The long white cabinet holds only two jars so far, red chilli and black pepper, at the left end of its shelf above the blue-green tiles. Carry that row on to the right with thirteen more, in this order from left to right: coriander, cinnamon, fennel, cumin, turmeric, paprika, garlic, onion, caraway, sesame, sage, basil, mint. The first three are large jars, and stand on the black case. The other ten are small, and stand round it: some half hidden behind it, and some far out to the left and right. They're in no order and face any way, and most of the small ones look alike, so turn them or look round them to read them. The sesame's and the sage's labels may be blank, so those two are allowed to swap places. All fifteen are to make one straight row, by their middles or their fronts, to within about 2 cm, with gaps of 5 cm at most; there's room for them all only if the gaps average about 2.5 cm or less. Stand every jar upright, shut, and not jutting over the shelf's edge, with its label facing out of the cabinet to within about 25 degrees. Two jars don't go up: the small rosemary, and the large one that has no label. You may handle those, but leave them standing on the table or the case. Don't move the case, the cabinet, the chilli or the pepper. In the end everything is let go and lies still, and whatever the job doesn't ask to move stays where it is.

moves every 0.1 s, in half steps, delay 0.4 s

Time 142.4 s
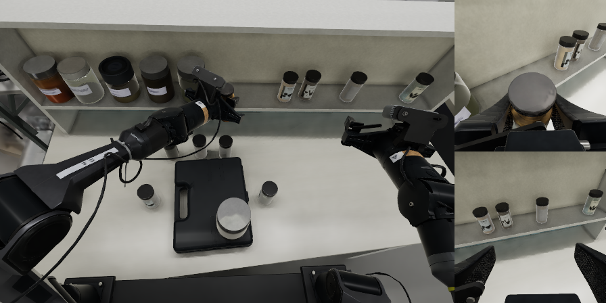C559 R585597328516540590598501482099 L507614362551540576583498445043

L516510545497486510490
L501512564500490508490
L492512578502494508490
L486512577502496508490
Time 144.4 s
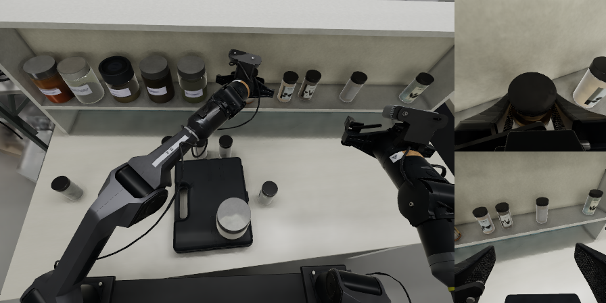C559 R585597328516540590598501482099 L523619386532545583594499465043

L490508503500498506490
L492506504
L492506502
L492506502
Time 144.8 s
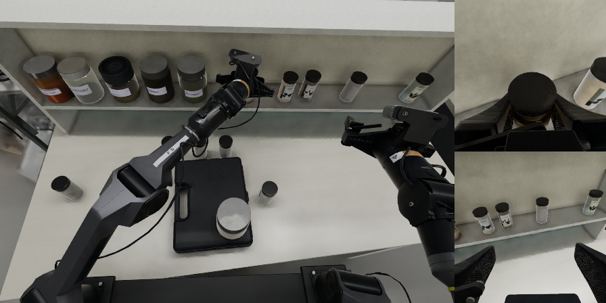C559 R585597328516540590598501482099 L523619387532545584594499465043

L494506502
L496506502
L496506502
L496504502
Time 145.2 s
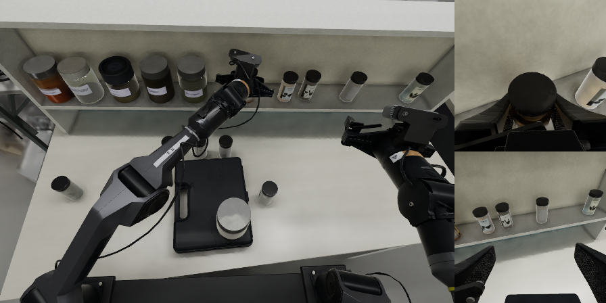C559 R585597328516540590598501482099 L523619387531545584594500465043

L496504502
L496504502
L498504500
L500504498
L502504498
L502504498
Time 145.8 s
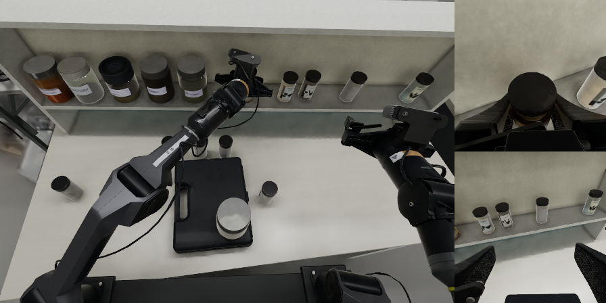C559 R585597328516540590598501482099 L522619387531545584594501465043

hold
hold
hold
hold
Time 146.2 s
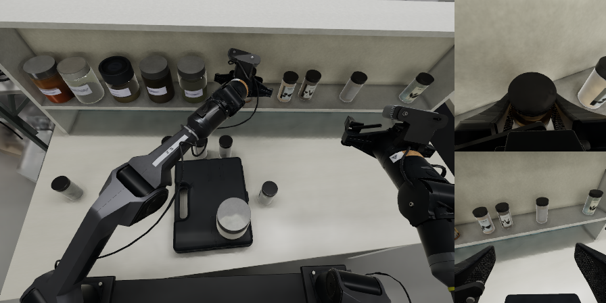C559 R585597328516540590598501482099 L522619387531545584594501465043

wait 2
L502502500500500500519
L502502500500500500519
L502502500500500500516
L504498500
L504494500
L504492500
L504490500
L501484490
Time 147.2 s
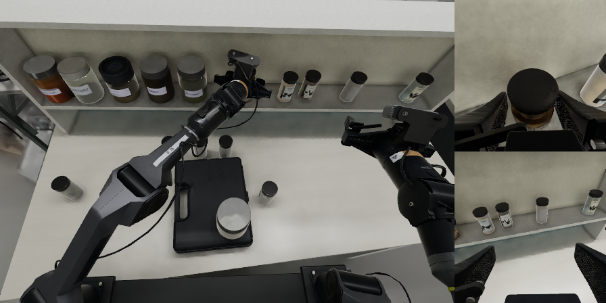C559 R585597328516540590598501482099 L521621387529546584594502466060

L497480480500502498500
L490472463
L487458449500502496500
L485446437
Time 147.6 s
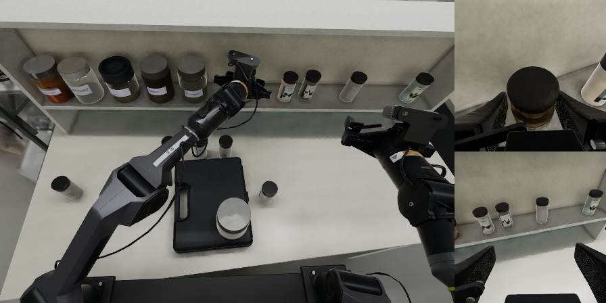C559 R585597328516540590598501482099 L521621387529547583594503466060

L486442429502502494500
L478450427500504494500
L470462428496508492500
L459482436493512490510
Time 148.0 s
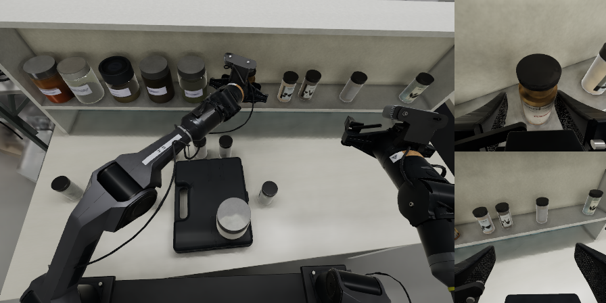C559 R585597328516540590598501482099 L518620382528549582594504466060

L453494440491516488510
L445506445491516486505
L441510449491516486500
L443512449495514484500
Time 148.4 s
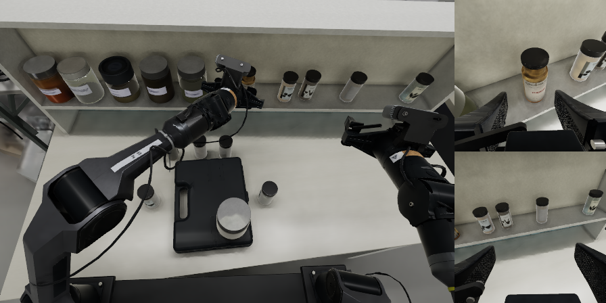C559 R585597328516540590598501482099 L514615372530550582593503464060

L447512449497510484500
L451514447501506484500
L451516447503504486500
L451516447505500488500
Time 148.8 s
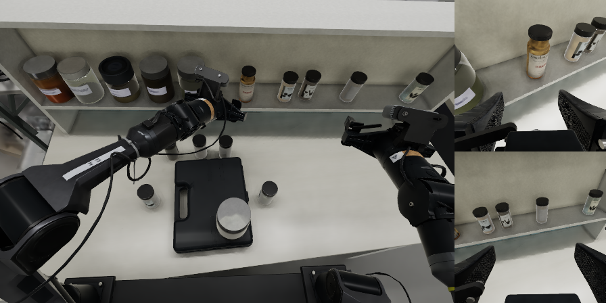C559 R585597328516540590598501482099 L504617360540554574589494455069

L451516447505496488500
L451516445506494490500
L453518446508490492500
L451518445508486494500
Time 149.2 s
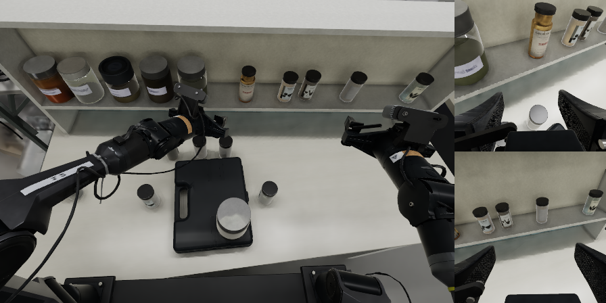C559 R585597328516540590598501482099 L495622351546553571587488452069

L451518445508484494500
L453518444508484496500
L453518444508484498500
L453520444508482500500
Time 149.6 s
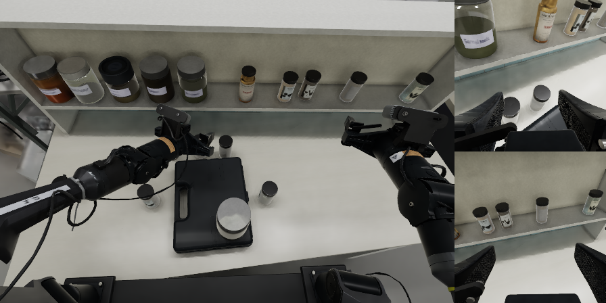C559 R585597328516540590598501482099 L487627341546550573588486455069

L451522441508480500500
L449522441508480502500
L447522443508478502500
L445522443506478504500
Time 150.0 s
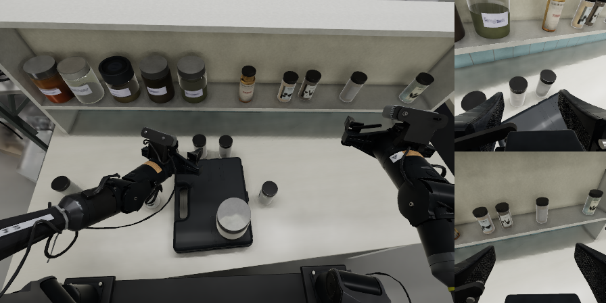C559 R585597328516540590598501482099 L479632331541548578591487461069

L443522443506478504500
L441520443506478504500
L439520443506480506500
L439520445504480506500
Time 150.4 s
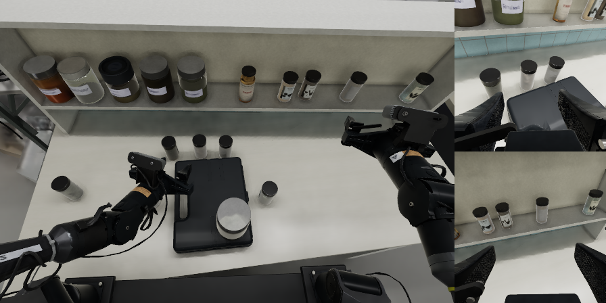C559 R585597328516540590598501482099 L472636322533546582594489468069

L442520451502482506500
L454514466500486504500
L459514474500488504500
L463514478500490504500
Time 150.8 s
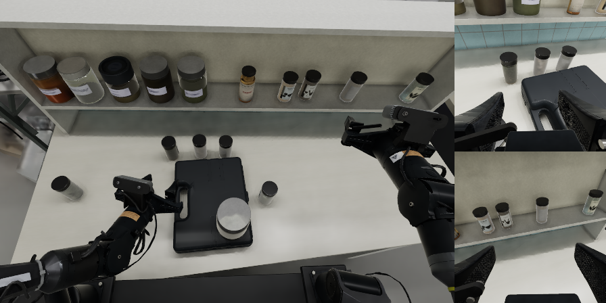C559 R585597328516540590598501482099 L463641311522545587598494479069

L465514480500490504500
L469512484500490504500
L473510487500490502500
L476510493500492502500
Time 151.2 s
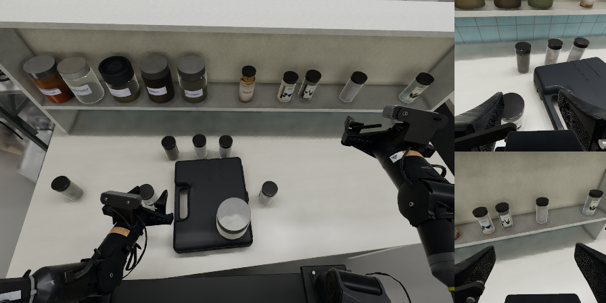C559 R585597328516540590598501482099 L456643305515545588599497485069

L478514499502492502500
L480516503502492502500
L482516503502494504500
L488512503
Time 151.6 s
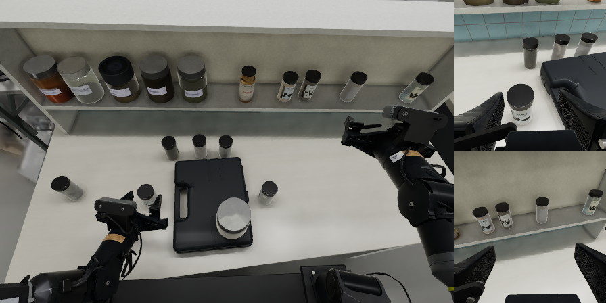C559 R585597328516540590598501482099 L453645303511546588599499488069

L490508501
L492504502
L492502502
L490502501
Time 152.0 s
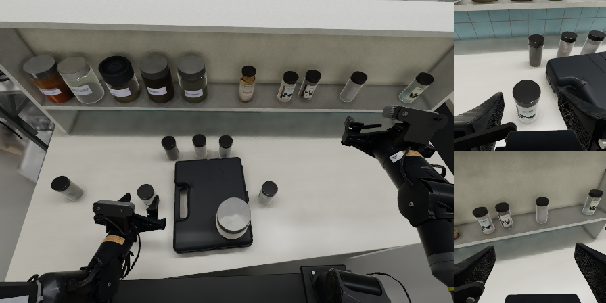C559 R585597328516540590598501482099 L450647303508546589600500491069

L492502502
L494502502
L496500500
hold
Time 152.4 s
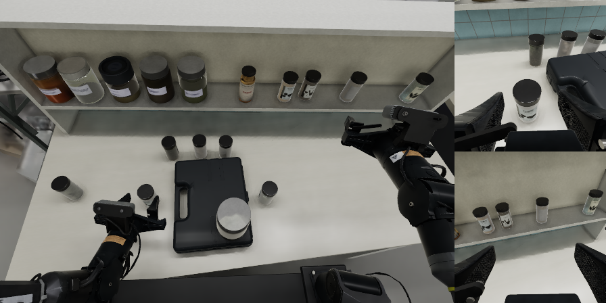C559 R585597328516540590598501482099 L450647303508545589600500491069

hold
hold
hold
L499508510
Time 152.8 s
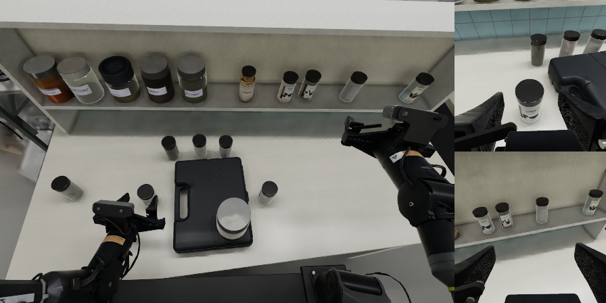C559 R585597328516540590598501482099 L449648303507545589600501492069

L499514520
L503528528
L506538532500500500500
L508538530
L509532526500500498500
L511522523
L511518519
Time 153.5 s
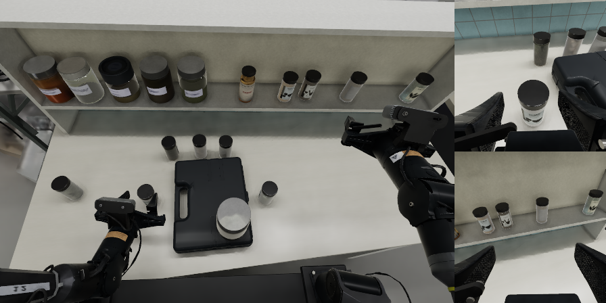C559 R585597328516540590598501482099 L448650305505545589600502493069

L511512515
L509508512500498496500
L509506510
L508506508
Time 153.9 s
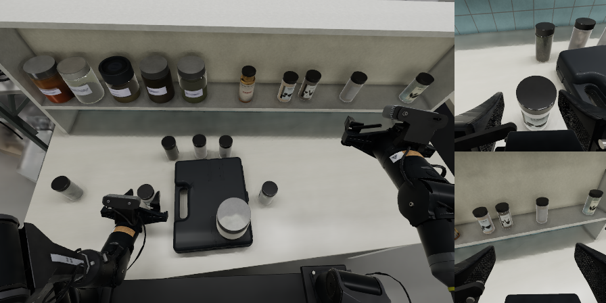C559 R585597328516540590598501482099 L448657309504546588600504494069

L506504506500500498460
L506500506500500498460
L506498504500500498460
L506500504500500498460
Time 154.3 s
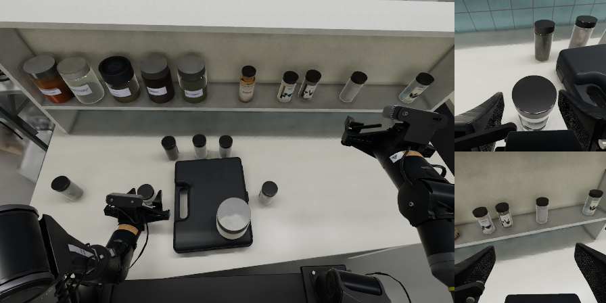C559 R585597328516540590598501482099 L449658311504546588600503494069

L506500504500500498460
L504500502500500498460
L504484502
L502470502
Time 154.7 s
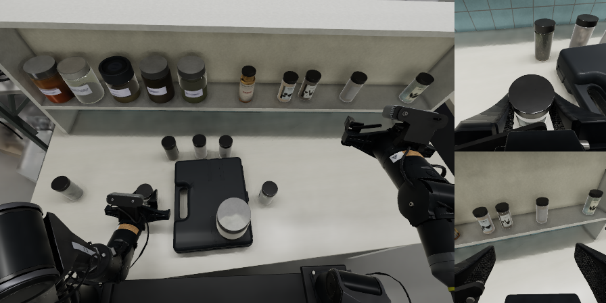C559 R585597328516540590598501482099 L449659311504547588600503494042

L502448500502502498490
L498434500
L498452500
L498476500
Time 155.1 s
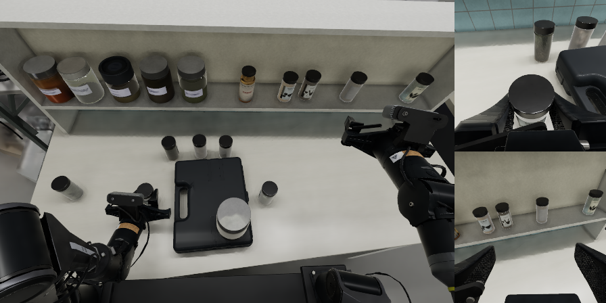C559 R585597328516540590598501482099 L449658311504547588600502494042

L498494498
L500496498
L500496500
L502496500
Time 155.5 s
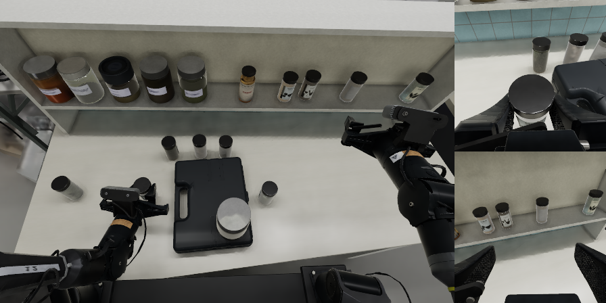C559 R585597328516540590598501482099 L450650312505545589600501493042

hold
hold
hold
hold
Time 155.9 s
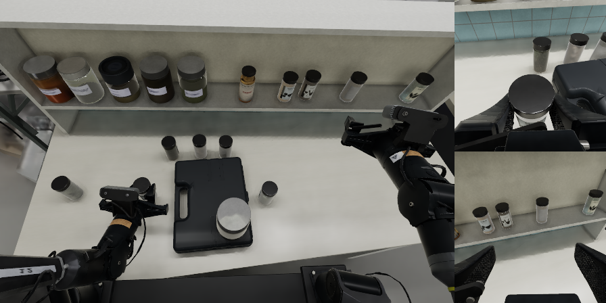C559 R585597328516540590598501482099 L449649312505546589600502494042

hold
L513482513498510498490
L529466525496518494490
L544452538496526492490
L558448545498532492490
L560450547498532494490
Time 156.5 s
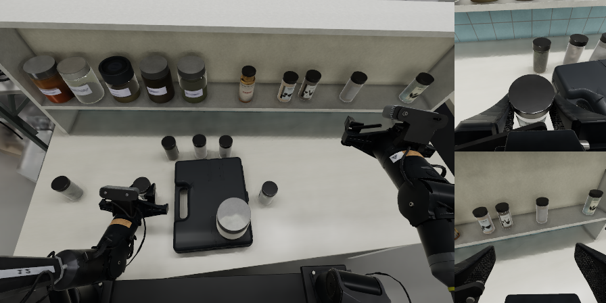C559 R585597328516540590598501482099 L449649312505546589600501494042

L558454549498532494490
L554458549496528496490
L551458551496526496490
L550458551494524498490
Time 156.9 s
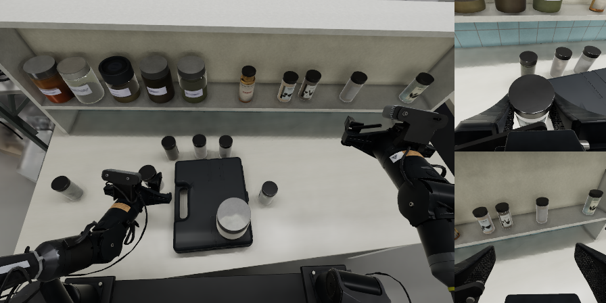C559 R585597328516540590598501482099 L456641318518547587598494482042

L547462552492522500490
L547468552490518503490
L545470552490516503490
L546470550490512505490
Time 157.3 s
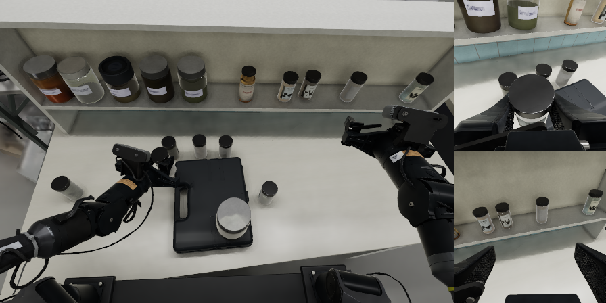C559 R585597328516540590598501482099 L465633327533546582594491468042

L546470550488506505490
L546470548490500509490
L546472548490496509490
L550476545490490509490
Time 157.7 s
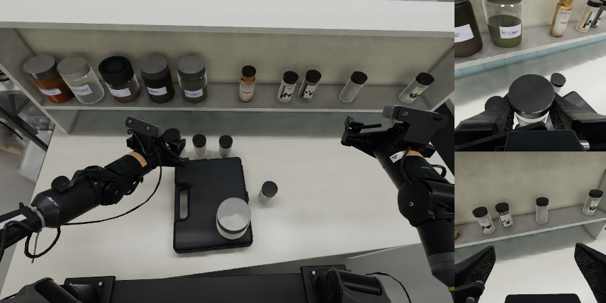C559 R585597328516540590598501482099 L472626335541549577591490459042

L550480545492484510490
L550484545495474510490
L552488545497468510490
L556492543504460508490
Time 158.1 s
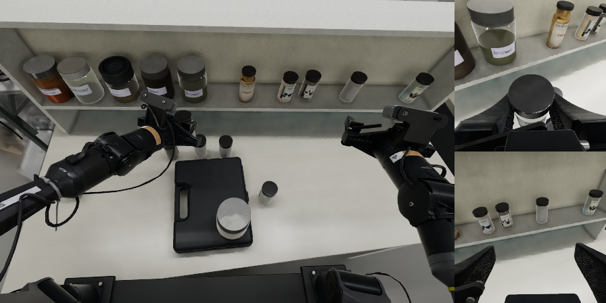C559 R585597328516540590598501482099 L480618345539554575590492458042

L556494541508456508490
L554500539512452507490
L548502536516450505490
L538506544516454505490
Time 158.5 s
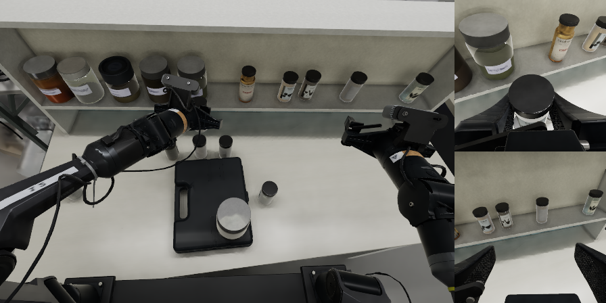C559 R585597328516540590598501482099 L488615351529557577595495468042

L531510552516460503490
L517512565510474503490
L506514574506484502490
L498514578504492504490
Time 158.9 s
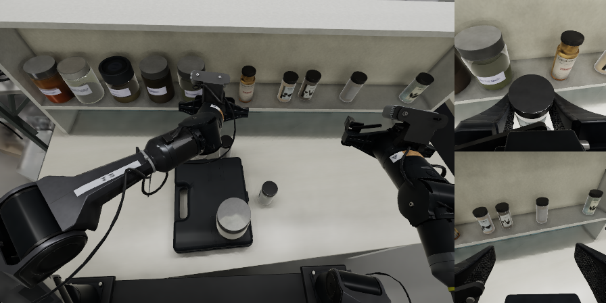C559 R585597328516540590598501482099 L499613359505552586600501494042

L488516577502494504490
L487516555500496504490
L490516546
L494516540
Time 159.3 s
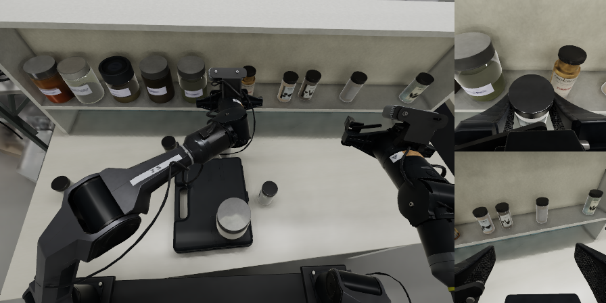C559 R585597328516540590598501482099 L505615369495546589600500506042

L494514538
L494514530
L493518524
L493518518
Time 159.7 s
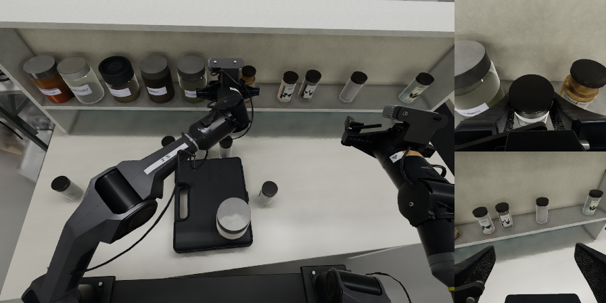C559 R585597328516540590598501482099 L503617378493546589600500508042

L493518516
L493520516
L493518518
L493518516
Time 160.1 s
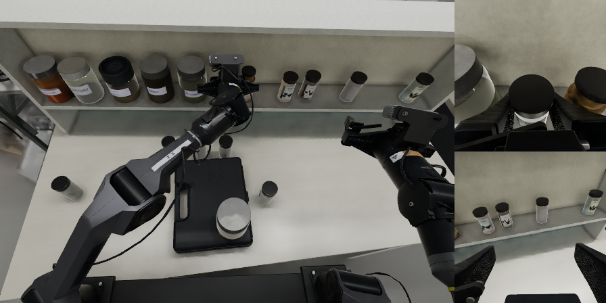C559 R585597328516540590598501482099 L504618383493546588600500507042

L491514512
L492512506
L492508504
L494506504
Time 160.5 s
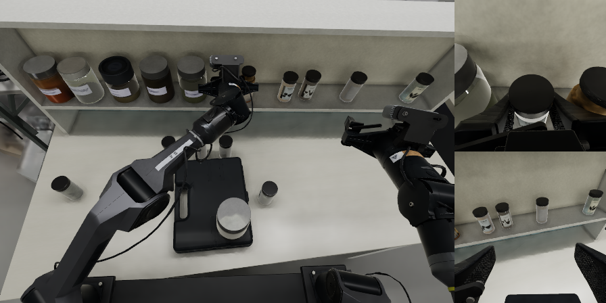C559 R585597328516540590598501482099 L504620386493546588600500507042

L494506504
L494506502
L494506502
L496504502
L496504502
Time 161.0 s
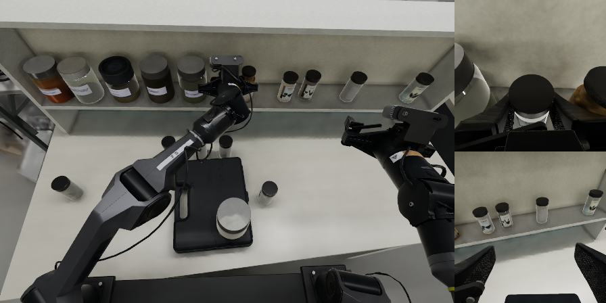C559 R585597328516540590598501482099 L504621387493546588600501507042

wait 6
L500502500502500500518
L500502500502500500518
L502502498500500500516
L506492498
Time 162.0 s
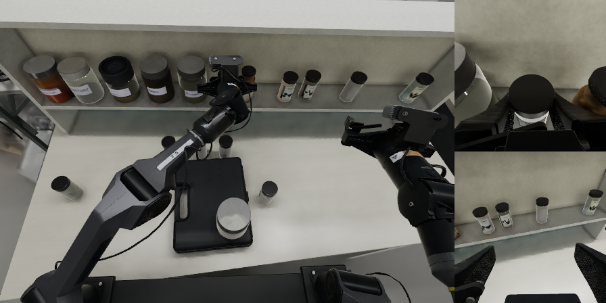C559 R585597328516540590598501482099 L503621387492546588600501508042

L506488498
L506494498
L504498498
R480514507492494502471 L505490484
